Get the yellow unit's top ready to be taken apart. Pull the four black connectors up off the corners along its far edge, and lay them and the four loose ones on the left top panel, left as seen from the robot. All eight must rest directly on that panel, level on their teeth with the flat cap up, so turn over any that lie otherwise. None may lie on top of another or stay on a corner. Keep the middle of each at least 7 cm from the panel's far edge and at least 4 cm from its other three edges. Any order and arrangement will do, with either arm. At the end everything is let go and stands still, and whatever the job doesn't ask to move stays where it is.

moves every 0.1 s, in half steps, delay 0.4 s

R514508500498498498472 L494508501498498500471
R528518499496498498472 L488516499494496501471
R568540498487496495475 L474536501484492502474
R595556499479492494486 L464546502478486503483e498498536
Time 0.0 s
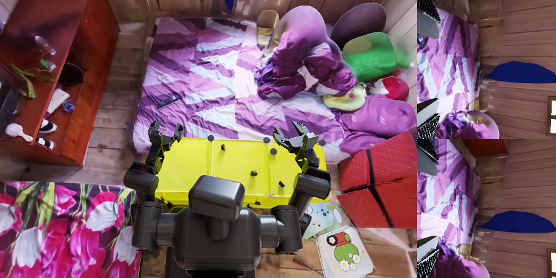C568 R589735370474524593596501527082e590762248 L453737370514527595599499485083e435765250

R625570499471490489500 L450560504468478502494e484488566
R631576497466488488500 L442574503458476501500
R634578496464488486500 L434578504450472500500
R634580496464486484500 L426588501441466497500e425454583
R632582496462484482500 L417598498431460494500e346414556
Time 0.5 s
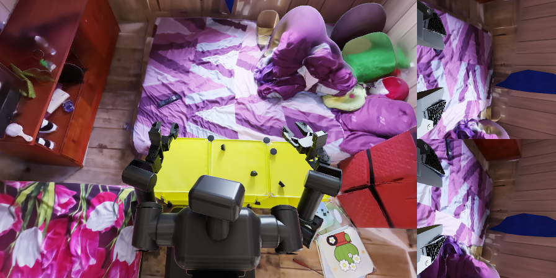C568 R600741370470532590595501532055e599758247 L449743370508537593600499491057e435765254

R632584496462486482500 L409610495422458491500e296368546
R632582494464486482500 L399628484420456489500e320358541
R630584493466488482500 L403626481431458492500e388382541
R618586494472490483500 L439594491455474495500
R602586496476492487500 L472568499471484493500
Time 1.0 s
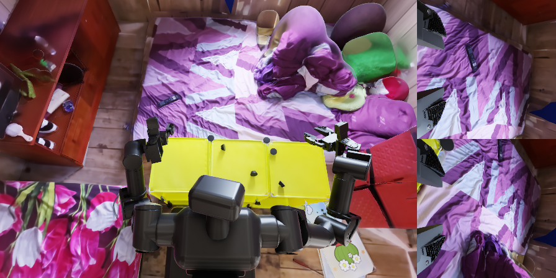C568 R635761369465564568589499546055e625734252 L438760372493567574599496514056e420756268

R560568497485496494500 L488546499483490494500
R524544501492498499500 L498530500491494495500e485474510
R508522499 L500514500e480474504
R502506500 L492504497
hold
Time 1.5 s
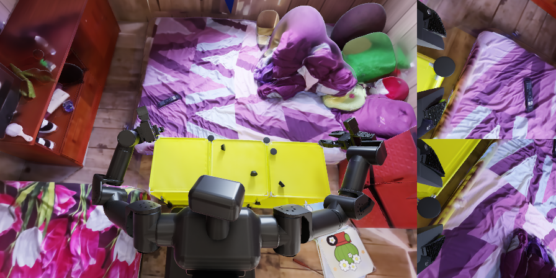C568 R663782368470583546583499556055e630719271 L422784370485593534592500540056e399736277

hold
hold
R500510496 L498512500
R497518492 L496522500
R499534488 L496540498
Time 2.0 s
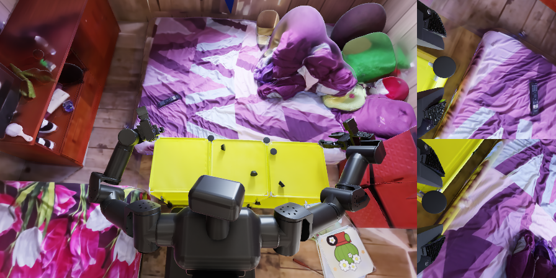C568 R665786368469585544582500557055e627719277 L422787370486594531591499542056e397734278

R497542490 L498550498e490488497
R497536494 L500542498e488484499
R500524496 L492524497
R502510500 L498510500
R500504500 L498504500
hold
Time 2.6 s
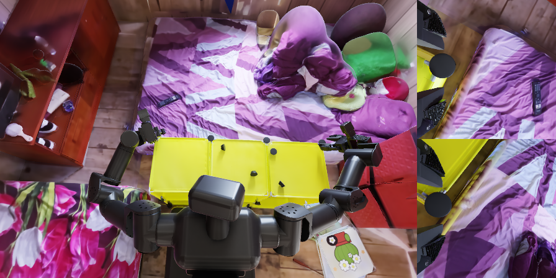C568 R665792366469585543582500557055e627720276 L422794370487594531591499542056e396734277

hold
hold
hold
R500500502500502500460 L500500500500500500460
R500500502500500500460 L500500500500500500460
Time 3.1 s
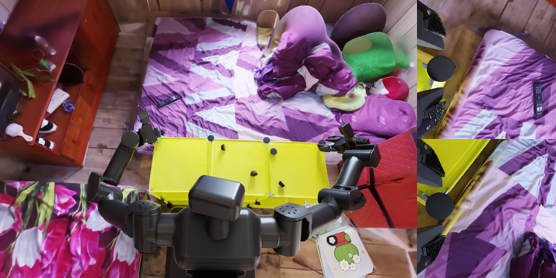C568 R665794366469585543582501557055e626721277 L421796370486594531591499542056e396733277

R500498500500500500460 L500500500500500500460
R500500500502500498462e503502494 L500500500500500502461
R500488500502500498462 L500496500500500502461e488482503
R500476500500500500462 L500494500500500500461e487478506
R496446500 L498484500
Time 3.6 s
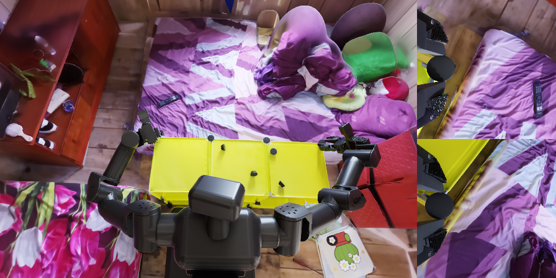C568 R665794366469585543582501557040e626721277 L421796370486594531591499542039e395732277

R494424499500498500490 L498476500
R454426489500494498490 L500466498500504502490
R413438480500492500490 L500464498500506502490
R378468472500488498490 L502460496498518500490e479460507
R367490467500486498490 L504454498500528500490e475452507
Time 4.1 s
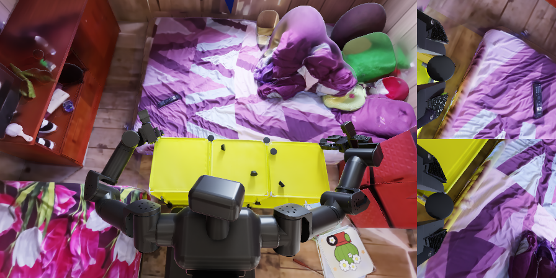C568 R664787366470585544583500556040e629720272 L421795370486594531591499542039e394729277

R359502462498486500490 L502456496502530502490
R361500464500488500490 L509464491500530500490
R359498466500486500490 L512472484500530500490
R359498466500486500490 L510474485502530500490
R359498466500486500490 L512480482500532500490
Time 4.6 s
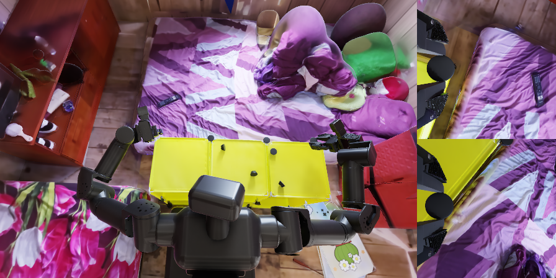C568 R640777361467585542579500561040e634719256 L422786369490594533596500528039e390723278

R357498464500484500490 L512480482500532500490
R359500464500484500490 L514484480502534500490
R357498464500484500490 L515486476502536500490
R357498464500484502490 L517488474500538502490
R357498464500484502490 L519490474500540502490
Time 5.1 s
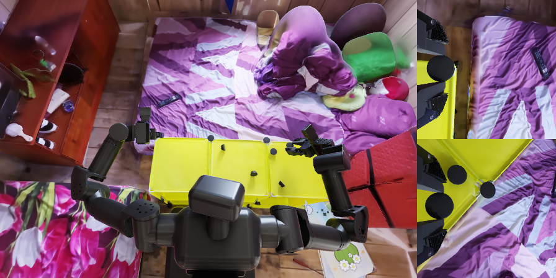C568 R610777354464585539574500568040e631726249 L425780365499594533600500503039e388718278

R357498464500484500490 L521492475502542500490e490478497
R357496464500482500490 L523494475502542500490e487476493
R357496463500482500490 L513496472502542504490
R359498462500484500490 L519500472500542502490
R367496469500488498490e488460606 L515502474500538502490
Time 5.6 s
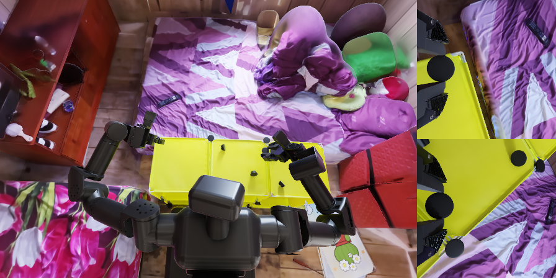C568 R573778345460585535565500576040e626734255 L430778358512594531594499466039e387716278

R355494469500488496490e466468621 L515506474502536502490e480458480
R332492457500484498490e435488631 L515510474502536502490e479456478
R317490453500482498490e411500631 L511512473500534502490
R315492451500482496490e396498627 L511516477500530502490
R321496453500482496490e391492618 L510520479500528502490
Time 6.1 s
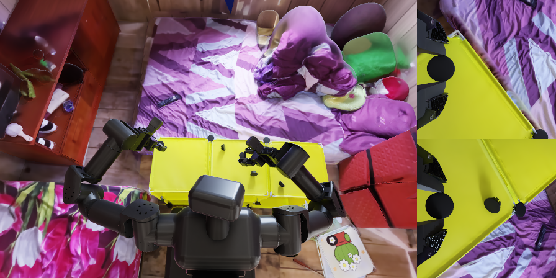C568 R543778338455584530555500583040e619736271 L436778352523594526576499435039e384711275

R333502453500482496490e391486601 L510526481498530500490
R358506458500484496490 L510528483498530500490
R373510465500488496490 L506530485500528502490
R371512463498490498490 L505532487500526502490
R394540468498492500490e423492527 L501528492500518500490
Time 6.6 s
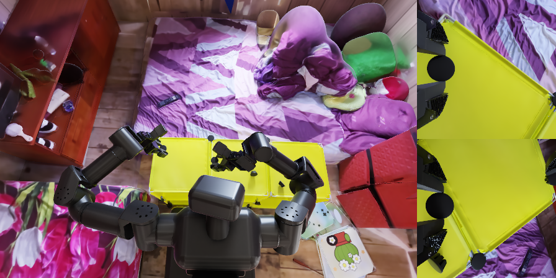C568 R508776331452584526547500588040e603735294 L439782347528594520557500417039e381705271

R417566476498492500490e447498512 L499526494498512500490
R460572483500492496490 L498520496
R484562484 L502516498
R499544490 L502512498
R501530488e510498499 L502510498
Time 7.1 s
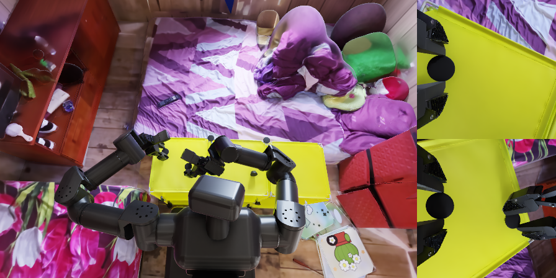C568 R473779323450584521538500592040e577734307 L441788344532594513536501407039e381706270

R501514492e510492503 L502506500
R504506496
R504504496
R504504496
R504504496
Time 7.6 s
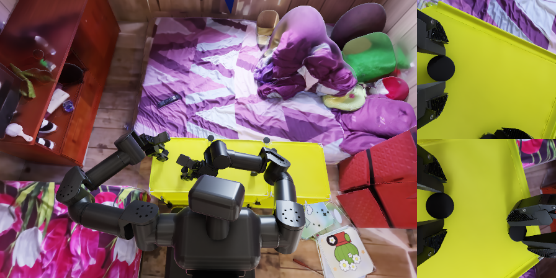C568 R467792321450585519535499594040e574735307 L440792344532594511533500406039e381707270

R504504496
R504504496
R502502496
R502502498
R502502498
R502502498498500500515 L500500500500500500514
R502502498498500500515 L500500500500500500512
R500488498500500500514 L500494500500500500510
R496466502500500502507 L500488500500500500505
R511438511 L502470500500502500500
R528420517 L500456500500504500500
R570434530504500502500e570452514 L513450509502508500500
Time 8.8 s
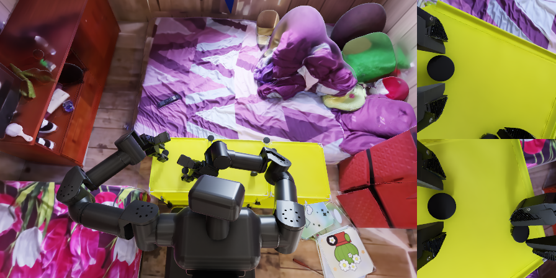C568 R469793320451585518535500594049e575734307 L440792344532594511533500406046e381707271

R603458536e604452496 L524450515502512500500
R624478540504498502500 L551460522502520500500
R623484536 L566470529502524500500
R625490534502498502500 L578484531500528500500
R623490532 L579492535500530500500
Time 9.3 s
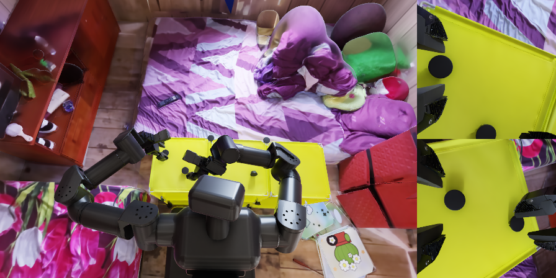C568 R479782322451585517534501594054e584728308 L442785344533594509529499404047e382706272

R625490532502496502500 L584498532502532500500
R623490532 L582498533502534500500
R624492530502496502500 L582498531500534500500
R624494528 L580498533500534500500
R624496530500498500500 L580498533500534500500
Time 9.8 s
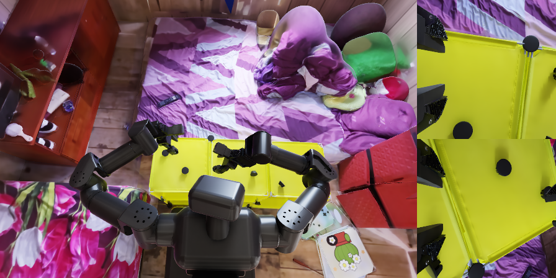C568 R512780331450585516532500595054e613718296 L460780351534594502506500400047e390710286

R625496532500498500500 L578498533500532502500e571514558
R627496535502498500500 L578498533500532502500e577512553
R629496535 L582500533500530500500
R631498533500498500500 L576504531500524500500
R631500533 L570508528500522500500
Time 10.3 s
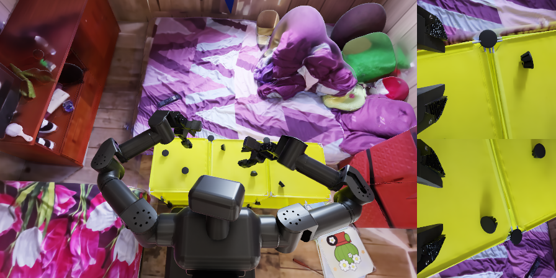C568 R542780337449585515529501596054e632705277 L479780358534594492478500403047e403712301

R621506534 L549518522500516500500
R608512530502500500500 L534524516500512500500
R569518520 L515522508500506502500
R540522513 L506518501
R509512505 L500510502
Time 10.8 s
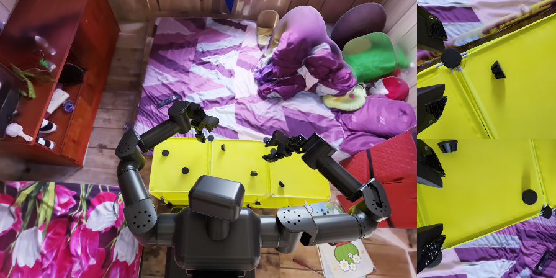C568 R578779346449585514527500596054e638697263 L500781366531594484453500412047e423714313

L498504502
R496496502
R496494502
R496496502
R496496502
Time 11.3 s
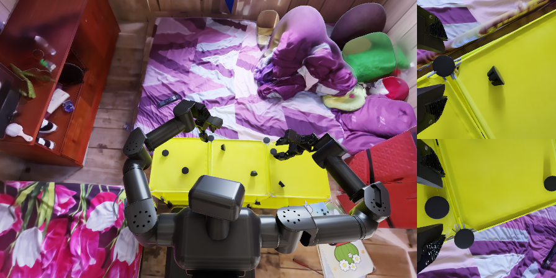C568 R591784349449585514527500596054e638697262 L504785368529594483449500414047e429715315

R496496502
R498496502
hold
hold
hold
hold
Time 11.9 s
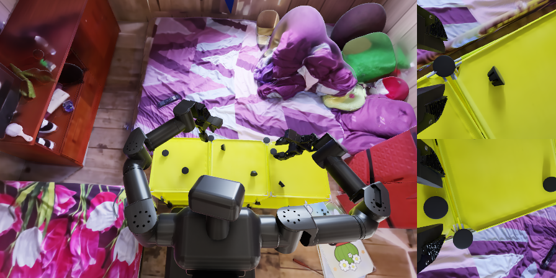C568 R591783349449585514527500596054e638697262 L504785368529594483449500414047e429715315

R500512502 L500512502
R502522502 L500522504
R506540499 L502542502
R508550499 L502552502
R504542498 L502544498
R504528496 L500528498
R504514498 L502512498
R502508498 L500506498
